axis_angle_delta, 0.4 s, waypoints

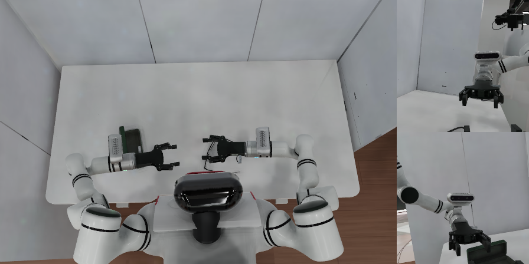R 287 -12 179, 6 99 -10, 99 -7 -12, 59. L 269 101 169, 13 -98 -11, -98 -15 13, 59. Camera -46 14 1291, 34 0 -94, -3 -100 -1

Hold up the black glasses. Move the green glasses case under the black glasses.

right position: -0.1 0.2 -0.3; rotation: -0.64 0.76 -0.08 11.8; gripper: 2.6
left position: 0.0 1.5 -0.4; rotation: 1.00 0.07 -0.06 7.1; gripper: 2.6
